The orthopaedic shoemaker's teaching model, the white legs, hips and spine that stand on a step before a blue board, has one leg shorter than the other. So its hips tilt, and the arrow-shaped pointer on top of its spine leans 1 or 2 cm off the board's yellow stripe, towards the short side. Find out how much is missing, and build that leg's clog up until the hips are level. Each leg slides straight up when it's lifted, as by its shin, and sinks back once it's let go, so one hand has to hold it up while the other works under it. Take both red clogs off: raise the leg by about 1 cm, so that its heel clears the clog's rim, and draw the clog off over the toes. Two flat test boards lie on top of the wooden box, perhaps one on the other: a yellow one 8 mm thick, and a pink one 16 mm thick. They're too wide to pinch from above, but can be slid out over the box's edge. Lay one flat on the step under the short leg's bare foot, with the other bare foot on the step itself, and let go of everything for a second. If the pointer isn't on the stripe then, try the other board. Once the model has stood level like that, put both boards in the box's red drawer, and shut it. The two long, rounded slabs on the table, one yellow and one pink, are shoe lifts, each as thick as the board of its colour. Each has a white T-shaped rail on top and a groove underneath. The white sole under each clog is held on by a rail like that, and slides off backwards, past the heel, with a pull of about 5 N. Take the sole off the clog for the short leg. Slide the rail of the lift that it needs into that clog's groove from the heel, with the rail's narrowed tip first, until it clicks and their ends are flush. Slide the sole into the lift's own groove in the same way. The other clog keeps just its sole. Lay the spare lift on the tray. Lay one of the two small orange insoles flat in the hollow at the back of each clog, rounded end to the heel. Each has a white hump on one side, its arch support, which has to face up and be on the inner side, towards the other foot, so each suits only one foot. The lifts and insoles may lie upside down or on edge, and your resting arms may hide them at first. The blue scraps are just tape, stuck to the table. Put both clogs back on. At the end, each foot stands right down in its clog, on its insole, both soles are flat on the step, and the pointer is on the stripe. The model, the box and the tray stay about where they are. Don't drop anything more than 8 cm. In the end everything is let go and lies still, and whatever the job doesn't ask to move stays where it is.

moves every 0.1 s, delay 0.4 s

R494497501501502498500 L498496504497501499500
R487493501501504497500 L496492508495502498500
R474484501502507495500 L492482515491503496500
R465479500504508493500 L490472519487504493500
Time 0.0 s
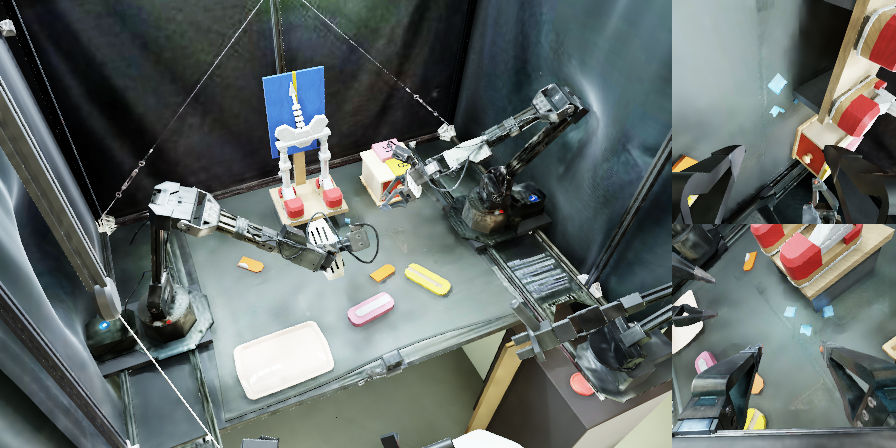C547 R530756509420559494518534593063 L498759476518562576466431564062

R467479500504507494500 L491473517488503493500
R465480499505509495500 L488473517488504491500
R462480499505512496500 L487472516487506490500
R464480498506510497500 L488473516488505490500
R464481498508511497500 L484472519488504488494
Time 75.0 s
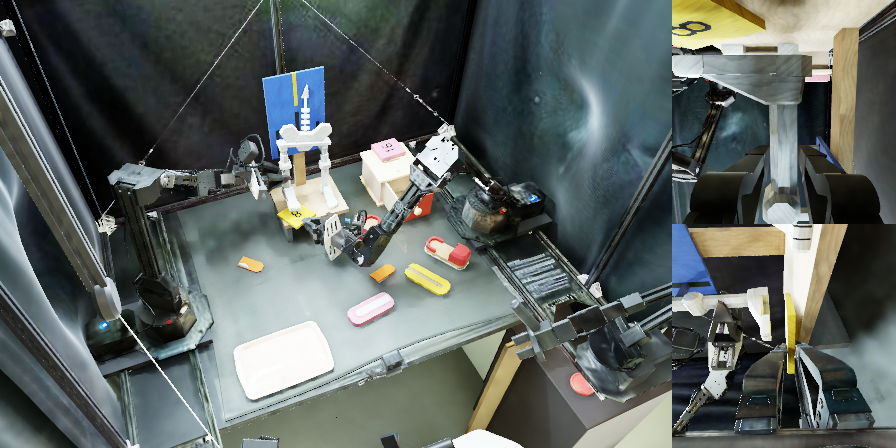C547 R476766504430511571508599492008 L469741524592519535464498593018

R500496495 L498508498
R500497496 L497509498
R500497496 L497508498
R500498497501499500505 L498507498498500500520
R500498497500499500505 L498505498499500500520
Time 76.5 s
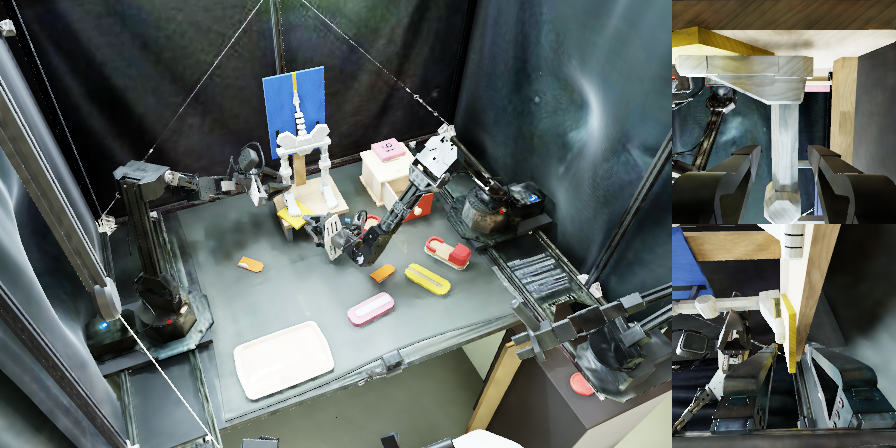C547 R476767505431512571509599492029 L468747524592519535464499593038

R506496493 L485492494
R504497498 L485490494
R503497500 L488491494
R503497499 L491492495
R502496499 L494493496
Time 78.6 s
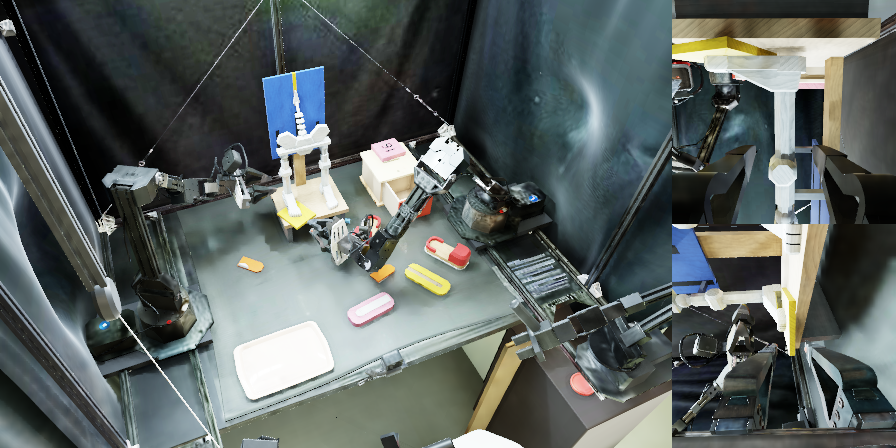C547 R481766500431512571509599492029 L458745520592519535464499593044

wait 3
R498500501
R497500503
R494501505
R492501508
R492501509
R492501509
R491501507
R491501507
R492502506
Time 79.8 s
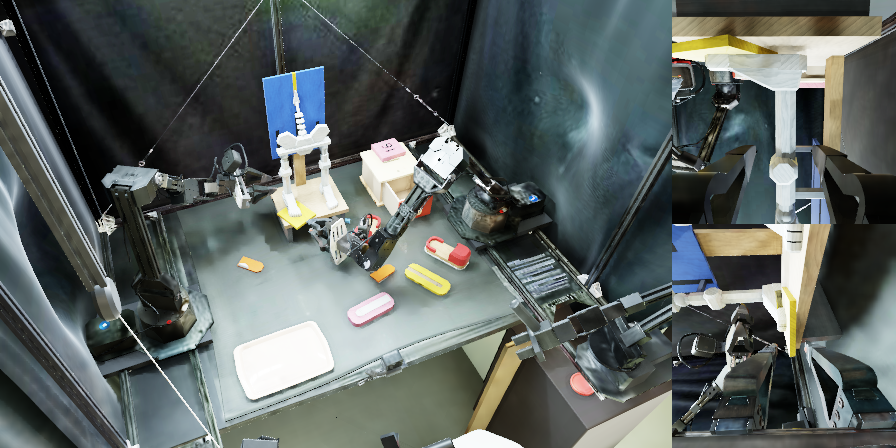C547 R480766501430512571509599492029 L458744520592519535464499593044

R493502506
R493503505
R494504505
R496504504
R496504502
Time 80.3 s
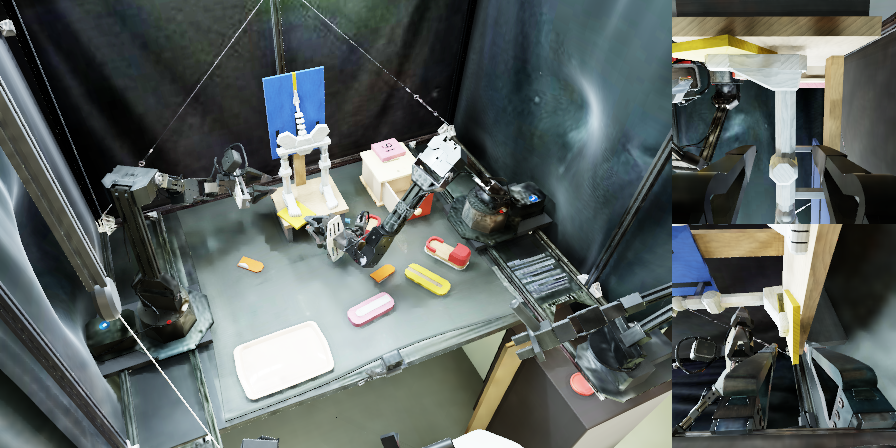C547 R478766503430512571509599492029 L458744520592519535464499593044

R497504502
R498505502501500500471
R498503502501500500471
R499501501500500500485
R499500501500501500493
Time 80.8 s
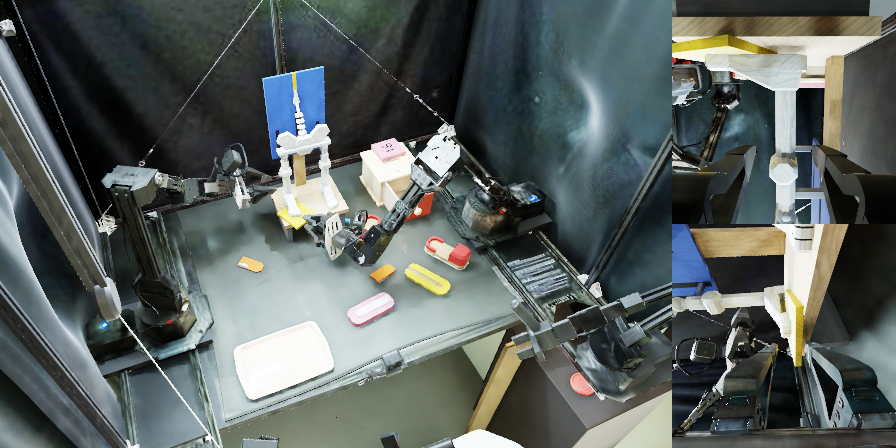C547 R476765504430512571508599491029 L458744520592519535464499593044

R499500502500501500493
R500500501500500500493
hold
hold
hold
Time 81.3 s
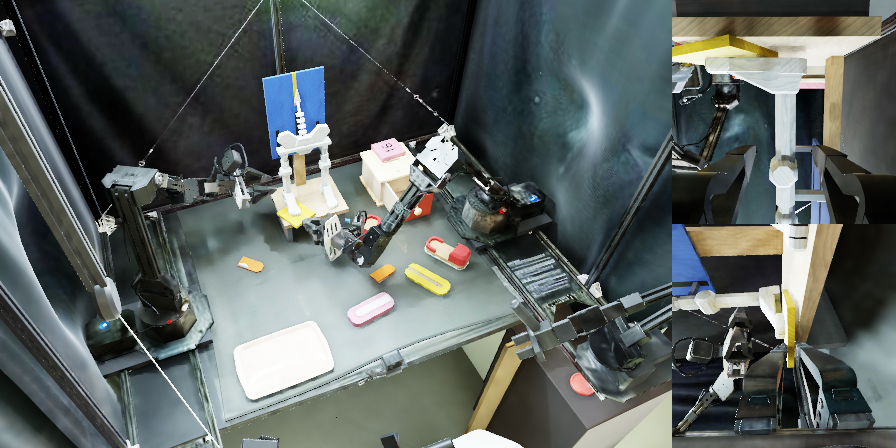C547 R476766504430512571509599492008 L458744520592519535464499593044

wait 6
R504500497
R507499495
R515496486
R522494476
R529492468
R532489463499499500493
R526489469
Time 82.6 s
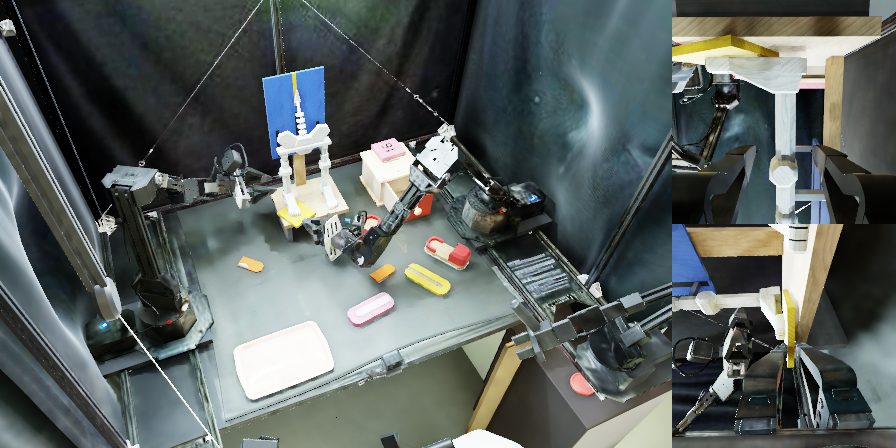C547 R477766504431511571509599493008 L458744520592519535464499593044

R526481481497501499493
R528472492494504498493
R530461509491508496494
R531457521488510494494
R533458531486511493494
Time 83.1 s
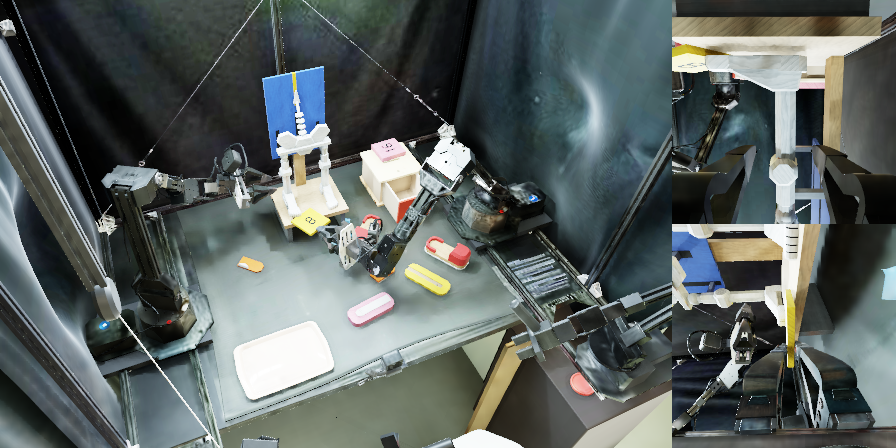C547 R487765495432513572510599492008 L458744520592519535464499593044

R534461536485511493494
R532470534487509493494
R530477528488507494494
R529482524488506494494
R519489515492504496494
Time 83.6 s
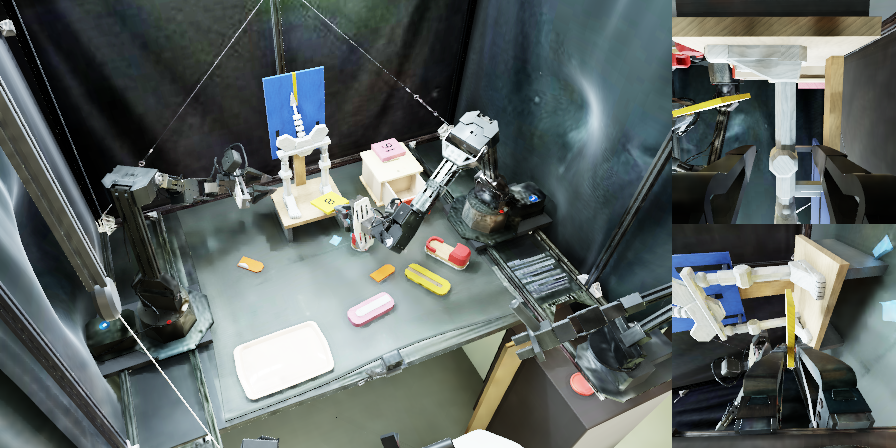C547 R501749502444528578514596475007 L458744520592519535464499593044

R521493514492503495494
R526494515491503493494
R531492519489504493494
R534495520488504493494
R536499518488503492494
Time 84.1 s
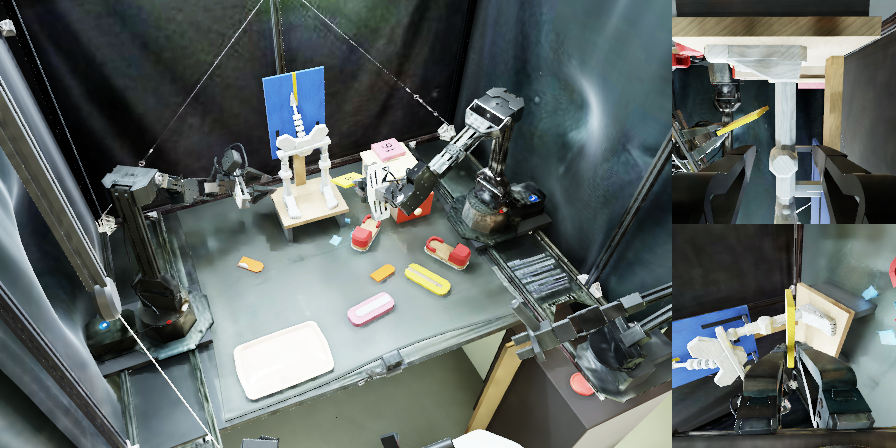C547 R513740514455545577517589458007 L458744520592519535464499593044

R534501516488502492494
R535505513488502492494
R537508511487501492494
R535510508488500492494
R535514506487500491494
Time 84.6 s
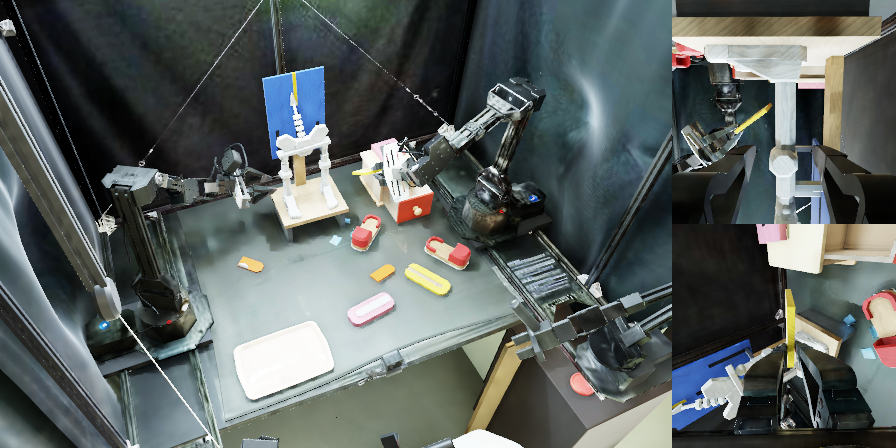C547 R528737522465561571522579442007 L458744520592519535464499593044

R536517505487500491494
R534516504488500492494
R529522505489500492494
R526529506490499492494
R517524505493499494494
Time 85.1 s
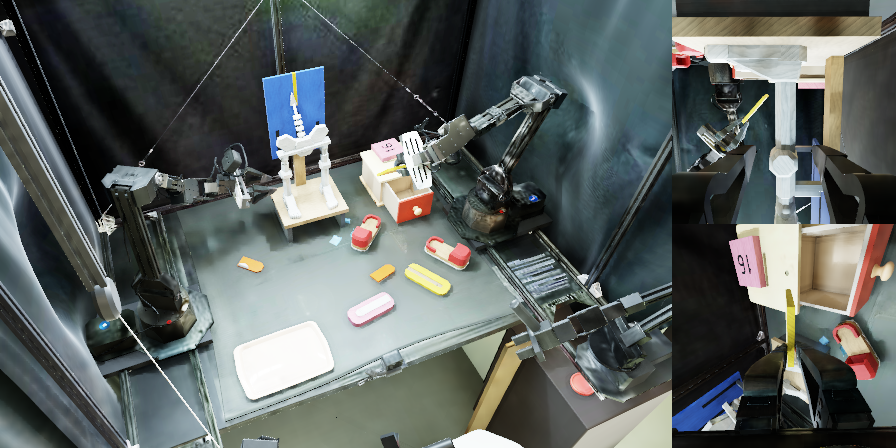C547 R545740527474577558527563428007 L458744520592519535464499593044

R505528508496499496494
R496534511498499497494
R494531511
R493530512
R492530511
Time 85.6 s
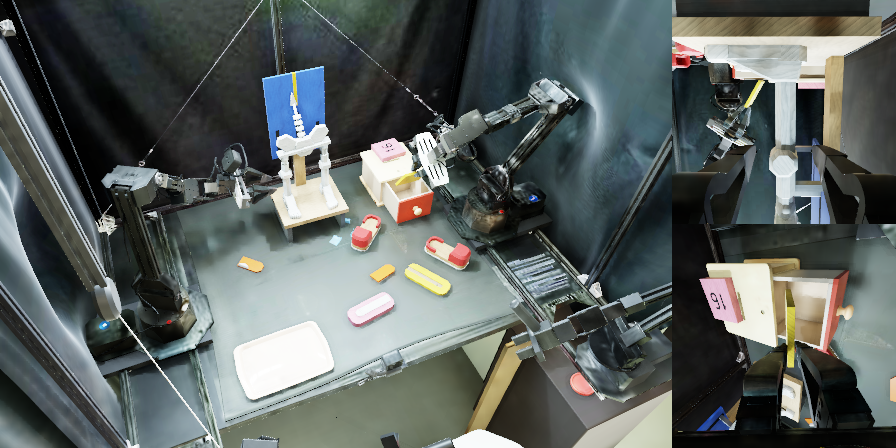C547 R557748530481587546531550419007 L458744520592519535464499593044

R492528511
R494525508
R495521507
R495519506
R496516504
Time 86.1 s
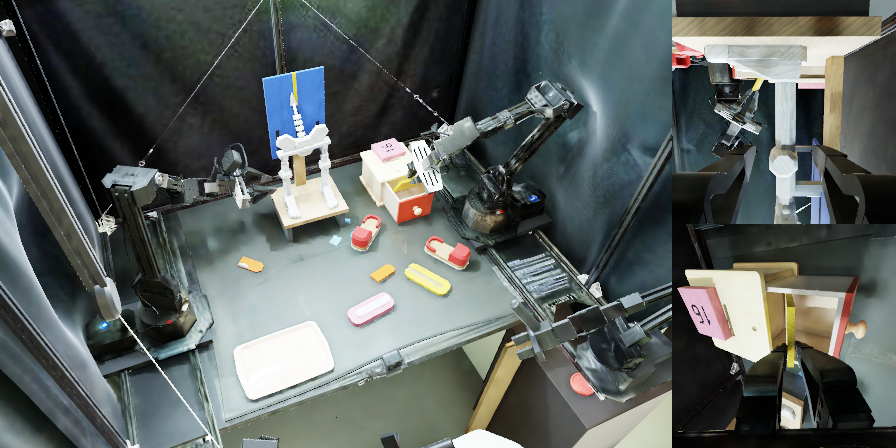C547 R556760536481588544531548418007 L458744520592519535464499593044

R497514503
R497511502
R497511502
R498511502
R498512502
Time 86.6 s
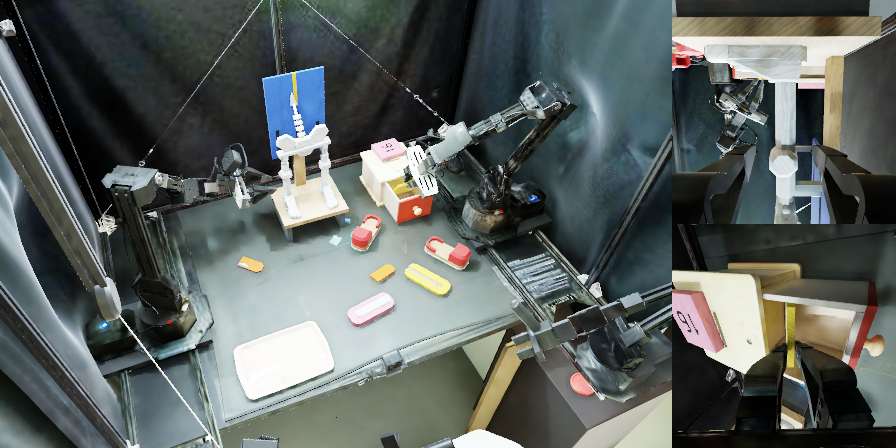C547 R554767540481588544532548418007 L458744520592519535464499593044

R498510501
R499509500
R501508498
R501508498
R502508497
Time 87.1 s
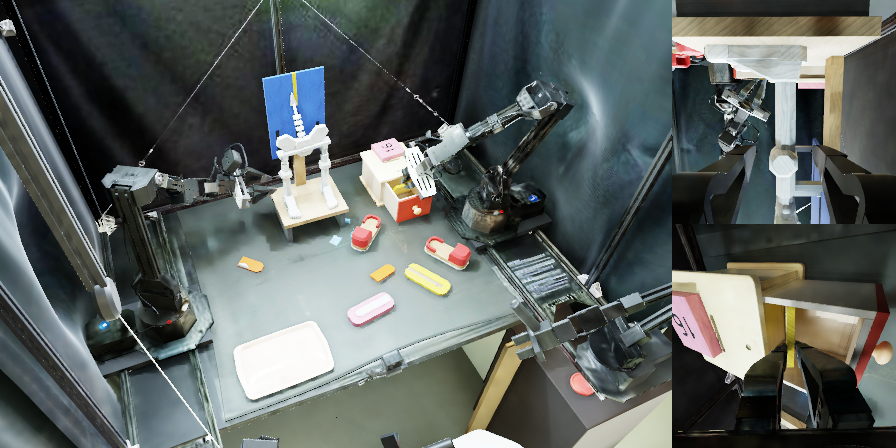C547 R553769542481587545532549419008 L458744520592519535464499593044

R502507497
R502506498
R502506498
R502506498
R502506498499500498505
